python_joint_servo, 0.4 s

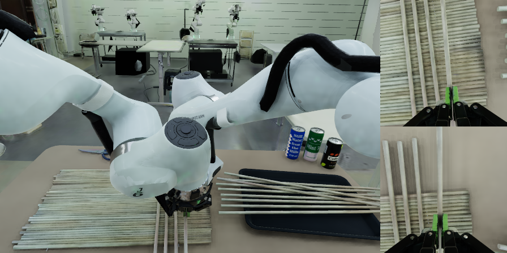R joints 18 34 20 -88 -22 126 47, 609 -2 54, 17 0 -98, 2 -100 0, 6. L joints -58 3 7 -133 33 147 -78, 387 -8 56, 39 1 -92, 1 -100 0, 6. Camera -89 -15 554, 89 0 -45, 1 -100 2
right.servo_j([0.316, 0.593, 0.353, -1.533, -0.385, 2.208, 0.825])
right.gripper.move(0.006)
left.servo_j([-1.006, 0.056, 0.117, -2.317, 0.568, 2.565, -1.369])
left.gripper.move(0.006)

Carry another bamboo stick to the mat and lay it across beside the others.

right.servo_j([0.334, 0.668, 0.350, -1.473, -0.407, 2.222, 0.787])
right.gripper.move(0.000)
left.servo_j([-0.999, 0.123, 0.128, -2.305, 0.604, 2.603, -1.453])
left.gripper.move(0.000)
